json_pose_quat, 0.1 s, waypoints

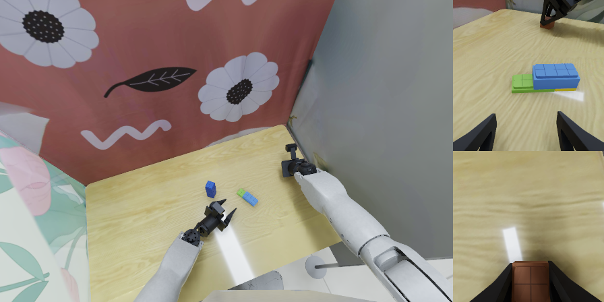R 611 -214 22, 58 12 -81, 19 -98 0, 31. L 414 52 42, 68 -67 -30, -70 -72 1, 55. Base. Head 0 61. Camera 160 60 962, 49 0 -87, 0 -100 0
{"right": {"position": [0.611, -0.214, 0.022], "rotation": [0.031, -0.947, -0.091, -0.307], "gripper": 0.031}, "left": {"position": [0.414, 0.052, 0.042], "rotation": [0.225, 0.748, -0.303, 0.546], "gripper": 0.055}, "base": [0.000, 0.000, 0.000], "head": [0.000, 1.059]}

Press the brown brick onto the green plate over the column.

{"right": {"position": [0.605, -0.192, 0.074], "rotation": [0.029, -0.947, -0.096, -0.304], "gripper": 0.020}, "left": {"rotation": [0.231, 0.745, -0.304, 0.547], "gripper": 0.056}, "head": [0.000, 1.060]}
